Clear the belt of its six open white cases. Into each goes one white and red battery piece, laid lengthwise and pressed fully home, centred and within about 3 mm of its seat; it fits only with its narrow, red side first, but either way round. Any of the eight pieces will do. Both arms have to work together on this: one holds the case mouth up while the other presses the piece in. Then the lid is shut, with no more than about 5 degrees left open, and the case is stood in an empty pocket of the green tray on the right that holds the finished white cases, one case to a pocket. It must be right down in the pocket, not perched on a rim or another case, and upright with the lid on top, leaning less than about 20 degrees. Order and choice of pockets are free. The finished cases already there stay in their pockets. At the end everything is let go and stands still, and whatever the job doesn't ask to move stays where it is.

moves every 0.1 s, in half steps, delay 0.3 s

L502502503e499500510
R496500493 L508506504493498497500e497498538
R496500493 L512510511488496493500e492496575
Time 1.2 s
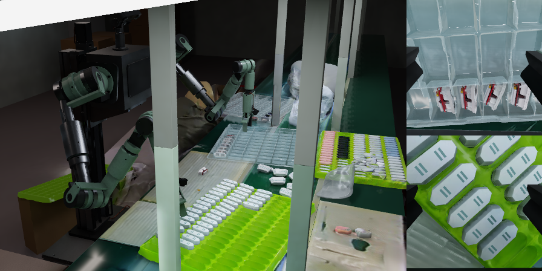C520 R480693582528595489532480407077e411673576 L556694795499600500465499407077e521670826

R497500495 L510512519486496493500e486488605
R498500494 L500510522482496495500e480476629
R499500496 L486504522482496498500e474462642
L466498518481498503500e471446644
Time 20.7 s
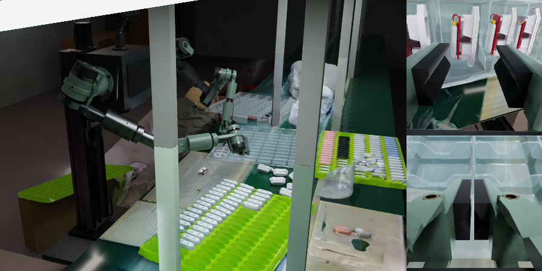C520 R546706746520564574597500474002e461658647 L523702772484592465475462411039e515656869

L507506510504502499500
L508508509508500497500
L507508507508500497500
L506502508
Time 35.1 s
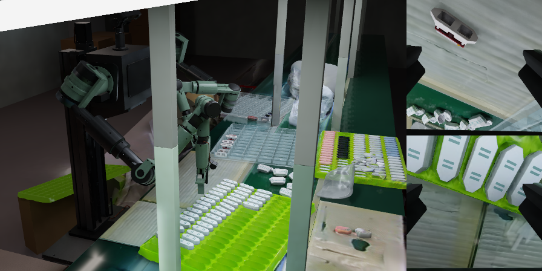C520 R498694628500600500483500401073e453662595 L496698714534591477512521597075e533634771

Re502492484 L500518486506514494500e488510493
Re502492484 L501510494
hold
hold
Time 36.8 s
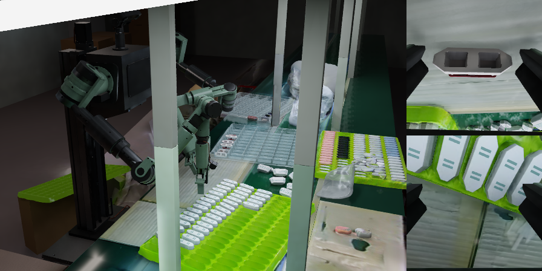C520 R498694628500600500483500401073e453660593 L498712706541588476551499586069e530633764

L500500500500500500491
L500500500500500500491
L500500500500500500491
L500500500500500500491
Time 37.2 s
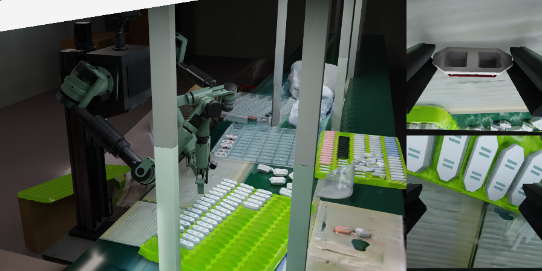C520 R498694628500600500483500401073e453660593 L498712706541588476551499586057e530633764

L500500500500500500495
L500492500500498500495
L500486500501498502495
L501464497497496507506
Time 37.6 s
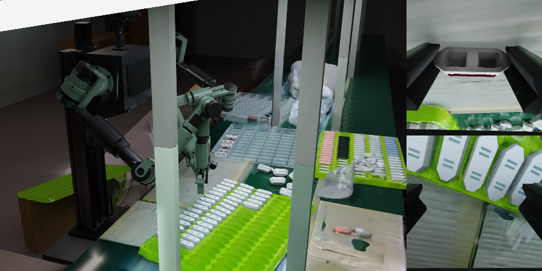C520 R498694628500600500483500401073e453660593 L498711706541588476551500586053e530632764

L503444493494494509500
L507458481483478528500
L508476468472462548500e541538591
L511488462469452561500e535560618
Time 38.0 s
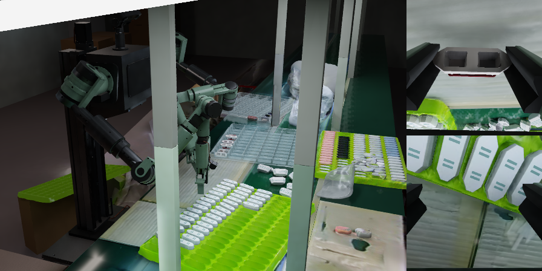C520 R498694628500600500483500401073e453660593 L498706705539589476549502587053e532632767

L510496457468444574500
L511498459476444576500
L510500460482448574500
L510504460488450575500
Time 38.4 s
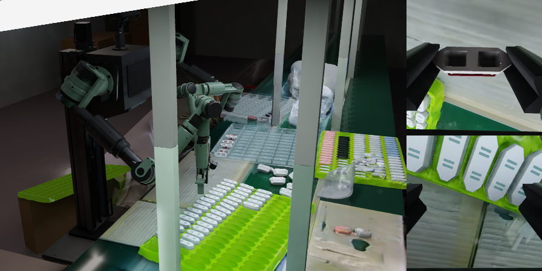C520 R498694628500600500483500401073e453660593 L499700698512593464514534593053e538638784

L510508460493454579500
L511516459499454582500
L508524458503456584500
L503518469502470561500
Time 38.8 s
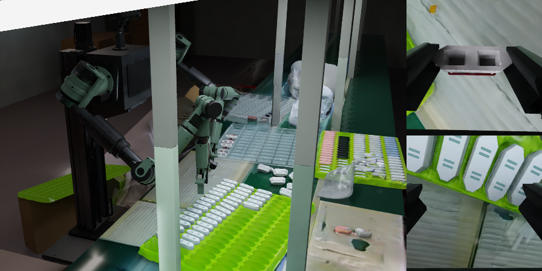C520 R498694628500600500483500401073e453660593 L501701688476584451456536582054e537649802

L500512481503484537500
L499506491501494516500
hold
hold
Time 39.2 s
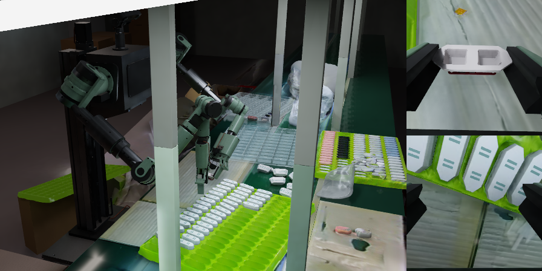C520 R498694628500600500483500401073e453660593 L503705681450564442424501565054e531658806

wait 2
L501506502
L501512502502502496500
L498514501
L500514500
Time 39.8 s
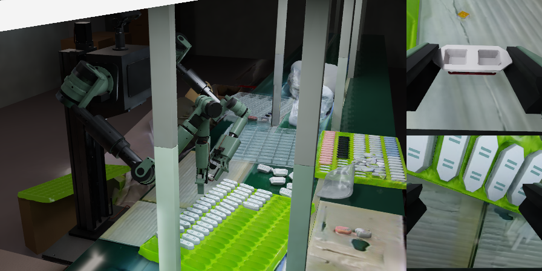C520 R498694628500600500483500401073e453660593 L503706680450564441424500565054e531658805

L500508500
hold
L500500500500500500521
L500500500500500500521
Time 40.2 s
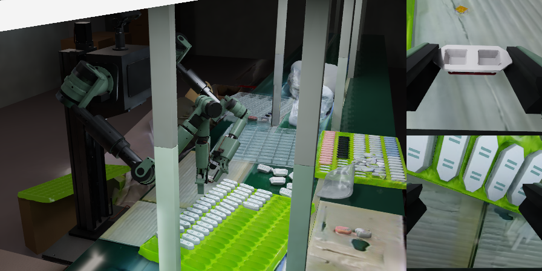C520 R498694628500600500483500401073e453660593 L503708681450565442424500565054e530659805

L500500500500500500517
L500500500500500500505
hold
hold
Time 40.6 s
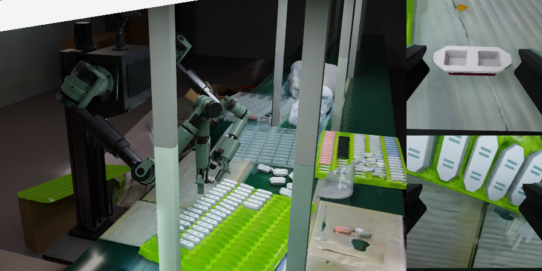C520 R498694628500600500483500401073e453660593 L503708681450565442424500565074e530659805

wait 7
L505494504
L508488509
R503502527500486500500 L517464518
R506504553500472500500 L522442526
R512504595500448500500 L532424522503494501500
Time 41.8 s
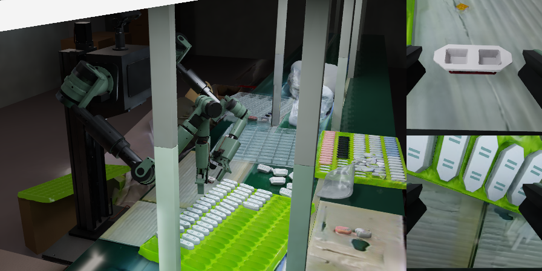C520 R498694628500600500483500401073e454660595 L504707681451565442424501565074e531657806

R515502627500428500500 L538414518507490500500
R516500640502424499500 L575416515523472499500
R517500642502424499500 L608424515538456496500
R517512638500426500500 L633424515541444492500
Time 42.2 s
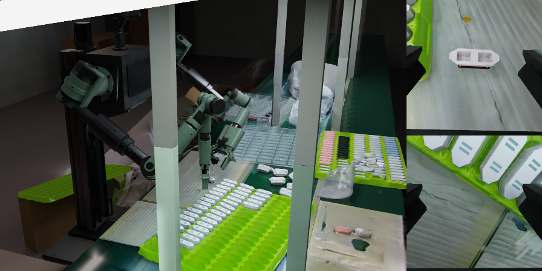C520 R500695646500600499521500402073e460658603 L510692686453566442421498562074e538650808

R516524633500428500500 L645422517542434491500
R511524586500456500500e504502572 L644424515537434490500
R504522538500482500500e487518545 L638426512528436488500
R498516516 L631428514523434487500
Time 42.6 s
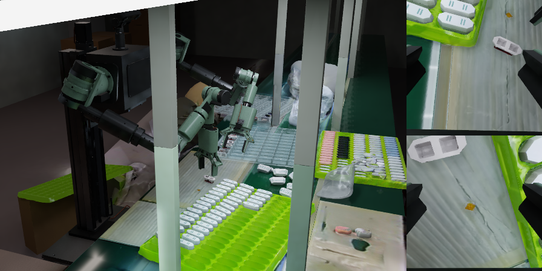C520 R504698676500600500571500430073e467654618 L537676690477584451403485520074e548631804

R499504506 L630430515519434485500
L596446511513452487500e500450460
L561464505508470490500e497472471
Re492510510 L527486501504486495500
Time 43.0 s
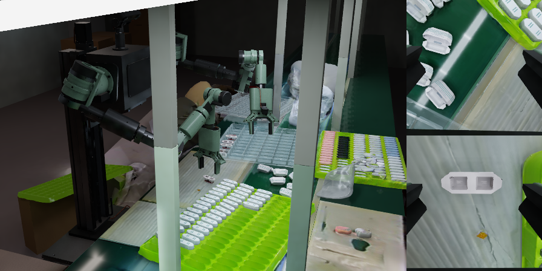C520 R504701681500600500577500436073e467654626 L567661694507593465406495466074e552613795

Re492510510 L507494500
L500500500
hold
hold
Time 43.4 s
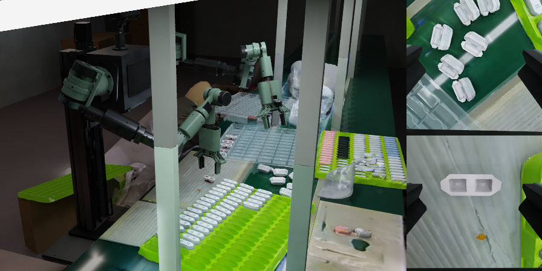C520 R505701682500600500577500436073e467655627 L575657694517594470411501454074e552607790

hold
hold
hold
hold
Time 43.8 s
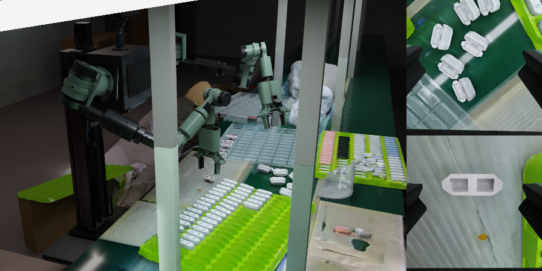C520 R505701682500600500577500436073e466655627 L575657694517594470411501454074e552607790

R499512498 L502524496503508501500
R499526498500502500500 L503548491504516499500
R498532501 L504598481509530499500
R498532501 L506638470513542498500
R500522500499500498495e484518508 L506646470512542499500
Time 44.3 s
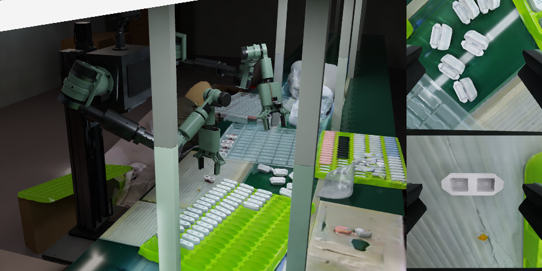C520 R504702682500600500577500436073e466656627 L575660694515594470409502458074e552609789

R500512500499500498495e485514510 L505642471510542501500
R500504500500502500495 L503614476508530502500
R500500500501500502491 L498584479506518501500
R500500500500500500491 L501544490503510501500
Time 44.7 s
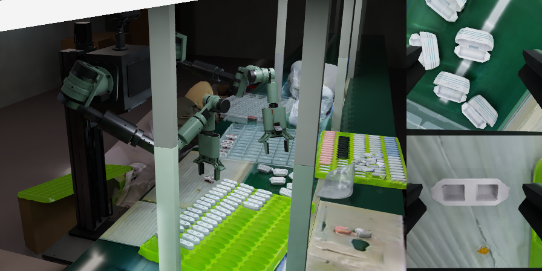C520 R504708681501600500576499435070e463659628 L577692687507597476400505493074e546618781

R500500500500500500491 L498514497
R500500500500500500491
R500500500500500500491
R500500500500500500491
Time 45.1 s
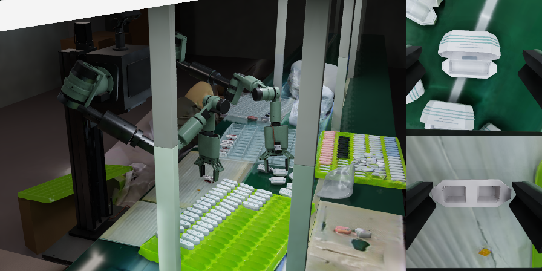C520 R504708681501600500576500435058e462660628 L577703685504597478400504501074e541621773

R500500500500500500491
R500500500500500500495
R500488500500500500495 L503512493494500499500
R500474500500500500495 L504526488492500498500
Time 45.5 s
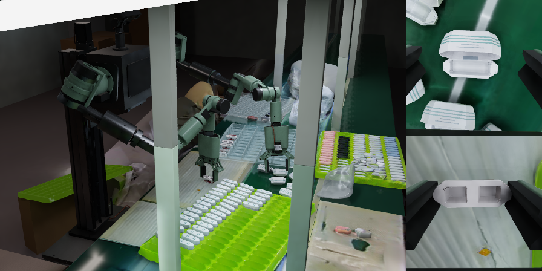C520 R504708681501600500576500435055e463659628 L577703685504597478400505501074e541622774

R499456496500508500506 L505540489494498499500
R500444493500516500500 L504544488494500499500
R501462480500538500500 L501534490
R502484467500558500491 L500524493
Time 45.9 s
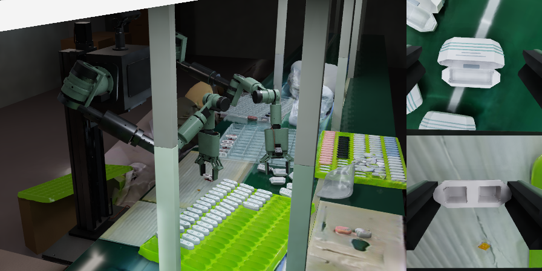C520 R504705681500600500575500434054e463659628 L578707683505596474400505501074e541624774

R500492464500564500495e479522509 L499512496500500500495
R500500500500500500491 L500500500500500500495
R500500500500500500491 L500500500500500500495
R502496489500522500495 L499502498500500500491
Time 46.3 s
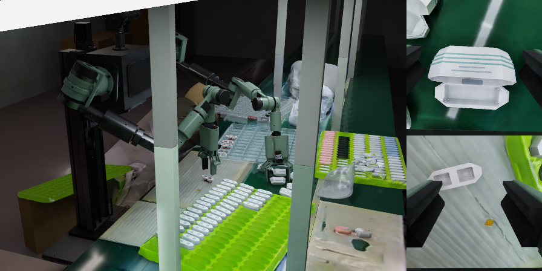C520 R505697676501600500549500413046e464657629 L578713681505596472400506501074e539627773

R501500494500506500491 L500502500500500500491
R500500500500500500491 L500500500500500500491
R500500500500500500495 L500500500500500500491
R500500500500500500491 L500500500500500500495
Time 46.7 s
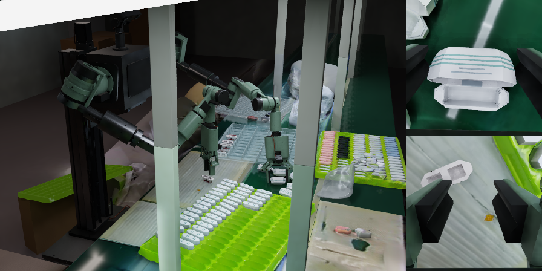C520 R505697675500600500543500410034e463659631 L578713681505596472400506501062e539627773

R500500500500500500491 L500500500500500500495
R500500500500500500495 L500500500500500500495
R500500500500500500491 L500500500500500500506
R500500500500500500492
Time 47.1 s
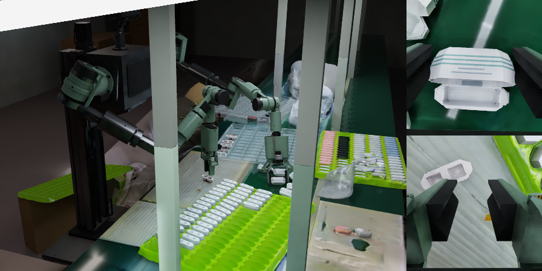C520 R505697675500600500543500410023e463659631 L578713681505596472400506501062e539627773

R500500500500500500492
R500500500500500500495
R500500500500500500495
R500500500500500500495
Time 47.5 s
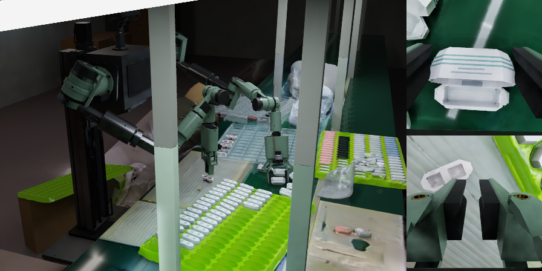C520 R505697675500600500543500410010e463659631 L578713681505596472400506501062e539627773

hold
hold
hold
R498500501500500500540
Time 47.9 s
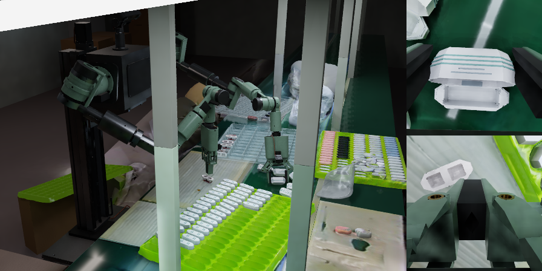C520 R505697675500600500543500410000e463659631 L578713681505596472400506501062e539627773

R498500501500498500540
R499500506500492500540
R499500510500488500540
R496500512500484500535
R494500513500482500524
R495506522500470500510
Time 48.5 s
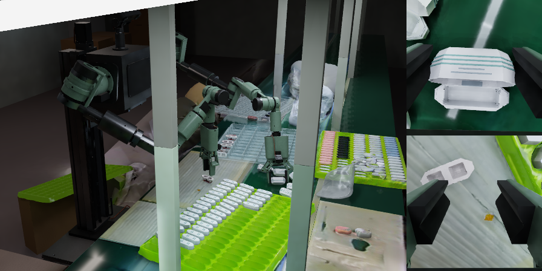C520 R504697676500600500546500411045e463659631 L578713681505596472400506501062e539627773

R494510530500460500500
R494514523500470500500
R497516514500482500500
R497510507500492500500
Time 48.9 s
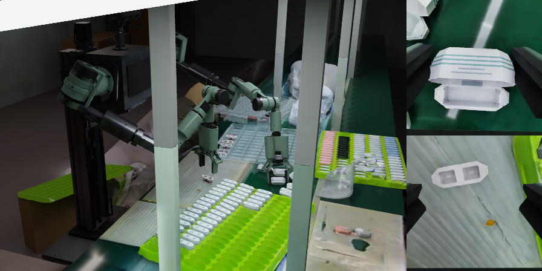C520 R503699680500600500566500425074e464658631 L578713681505596472400506501062e539627773

hold
hold
hold
R501514502
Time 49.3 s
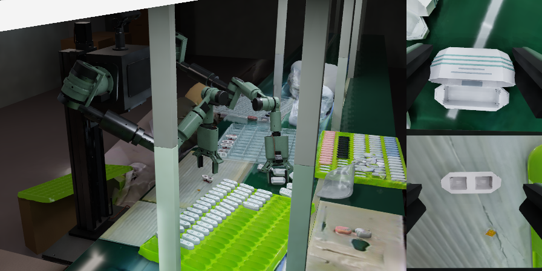C520 R503700682500600500571500430074e464658632 L578713681505596472400506501062e539627773

R499530503500498500500
R497534502
R498530501
R500520500500498500495
R500512500500498500495
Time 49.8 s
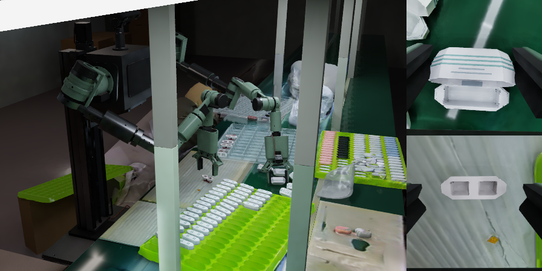C520 R503704683500600500572500431074e462659631 L578713681505596472400506501062e539627773

R500506500500500500495
R500502500500500500491
R500500500500500500491
R500500500500500500491
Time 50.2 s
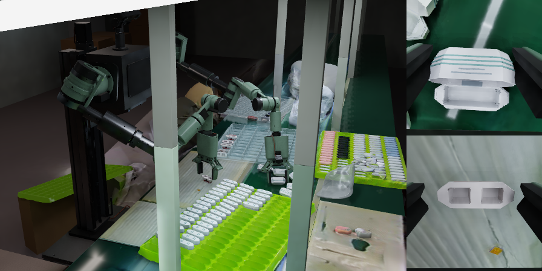C520 R503708683500600500573500431070e461661631 L578713681505596472400506501062e539627773

R500500500500500500491
R500500500500500500491
R500500500500500500491
R500500500500500500491
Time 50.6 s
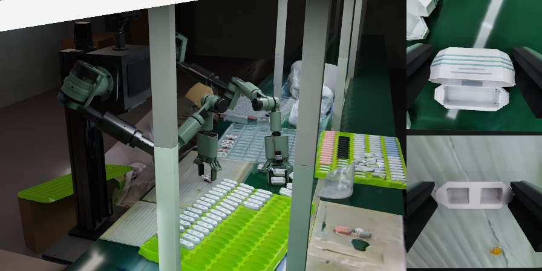C520 R503708683500600500573500431058e461661631 L578713681505596472400506501062e539627773

R500500500500500500495
R500492500500500500495 L500492500
R500482500500500500495 L500484500
R501464497500504500506 L497466502501506497500
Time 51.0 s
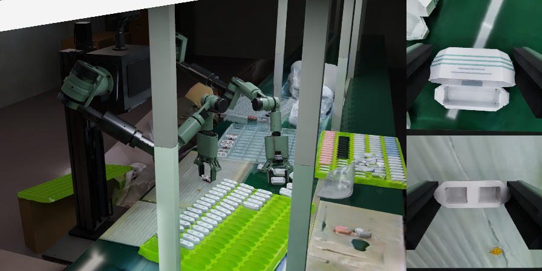C520 R503708683500600500573500431054e461661631 L578713681505596472400506501062e539627773

R499448496500510500500 L492448503500510493500
R503460486500526500500 L473456506500532478500
R502476477500538500500 L454468511500556467500
R502486470500548500500 L440482518505572456500
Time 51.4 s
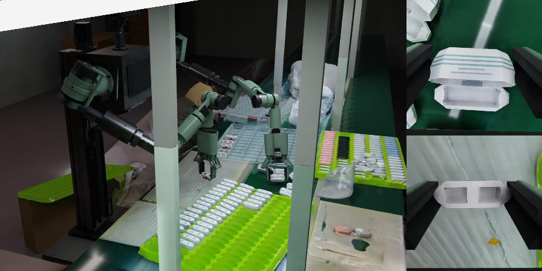C520 R503702682500600500570500429054e462659631 L577707681506596472400508505062e541626777

R503494465500556500500 L430486518508582447500
R503496465500560500500 L426494518511584445500
R503494465500560500500 L428498519515582442500
R503494465500554500500 L432500516518576445500
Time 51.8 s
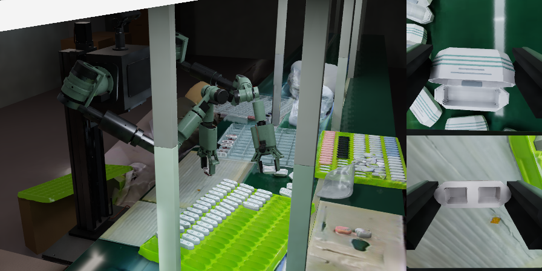C520 R504697677501600500540500408054e462659632 L564701683521592466425537555062e545627787

R502496467500552500500 L432500514520570446500
R502496467500556500500 L430500513525570443500e493498478
R503496465500558500500 L426504515528572438500
R505496468500558500500 L421514514531568439500
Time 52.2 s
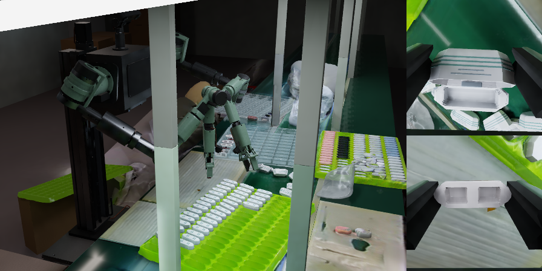C520 R504696669501600500496500400054e460662632 L548701686537584461489546588062e546627789

R505494471500556500500 L419524515532564440500
R525496512500540500500 L438532508521544460500
R545498554500526500500 L460538505513524477500
R564498597503512501500e537452559 L482534505507510488500
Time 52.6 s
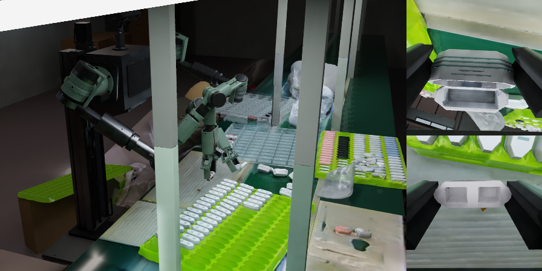C520 R506695661501600500453500412054e459661634 L531704690552573456552514584061e543627781

R576500622e545432571 L494530502
R565502606 L500518500
R551506584 L500508500
R530510549
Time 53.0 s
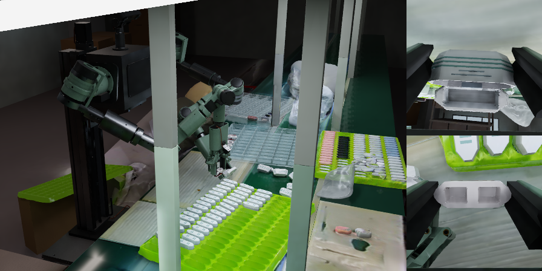C520 R516696676499600501442500418054e463656642 L526710691555570454562504579061e539629775

R510514522
R503508508
Re504500492 Le499510506
Re503500491 Le499510506
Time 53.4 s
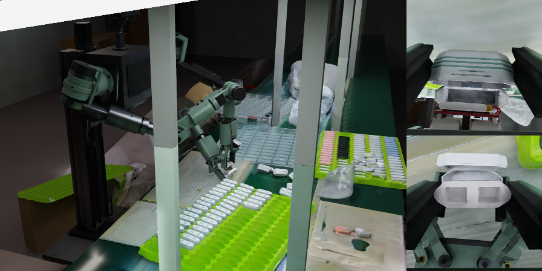C520 R526698691500600501443501418054e468647652 L526711690555569453562503578061e538631775

hold
hold
hold
R502506496500502500490
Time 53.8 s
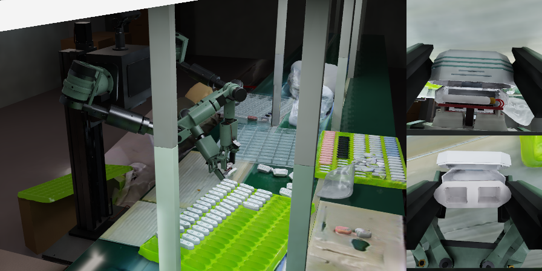C520 R525698692500600501443500418054e468646652 L526711690555569453562503578061e538632776

R506512494499506498490
R502518496
R500522500
R500520500
R499514498
